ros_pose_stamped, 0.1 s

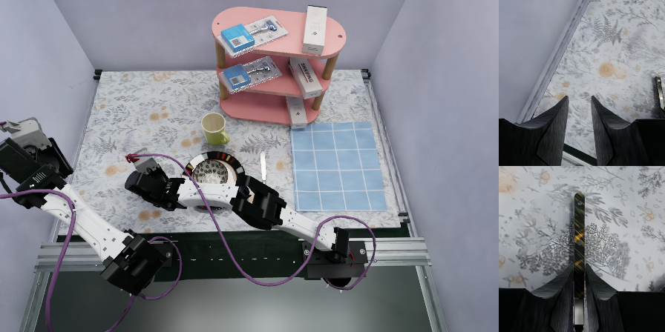R 259 276 27, 76 38 -52, 51 -85 12, 11. L 199 477 240, 73 36 -58, 44 -90 0, 24. Camera -186 -13 970, 46 -3 -89, -2 -100 2
right_pose: {position: {x: 0.2591, y: 0.2760, z: 0.0272}, orientation: {x: -0.832, y: -0.259, z: -0.484, w: 0.080}}
right_gripper: {position: 0.0113}
left_pose: {position: {x: 0.1990, y: 0.4773, z: 0.2402}, orientation: {x: -0.866, y: -0.199, z: -0.447, w: 0.105}}
left_gripper: {position: 0.0236}

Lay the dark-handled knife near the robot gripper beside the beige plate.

right_pose: {position: {x: 0.2600, y: 0.2695, z: 0.0186}, orientation: {x: -0.834, y: -0.262, z: -0.480, w: 0.068}}
right_gripper: {position: 0.0000}
left_pose: {position: {x: 0.1990, y: 0.4774, z: 0.2404}, orientation: {x: -0.866, y: -0.199, z: -0.447, w: 0.105}}
left_gripper: {position: 0.0241}
